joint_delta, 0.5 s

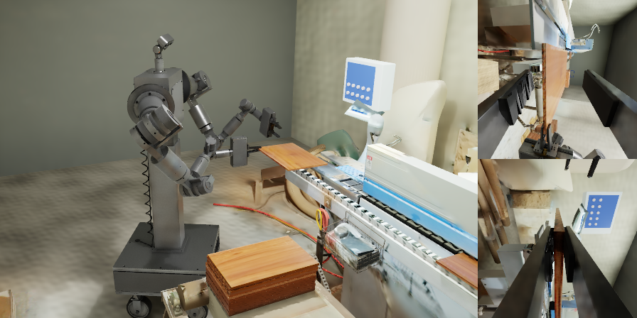R joints 125 -100 -145 -74 -53 51 -25, 511 122 281, 90 44 0, 0 0 100, 9. L joints 59 89 -106 -109 -44 86 -51, 623 293 333, 54 -81 -23, 13 -19 97, 52. Torso joints 57. Base. Camera 563 -2178 1057, -7 94 -34, 100 7 0

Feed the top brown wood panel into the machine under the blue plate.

R500500500500500500498491 L538559445638358403726486 B500500500
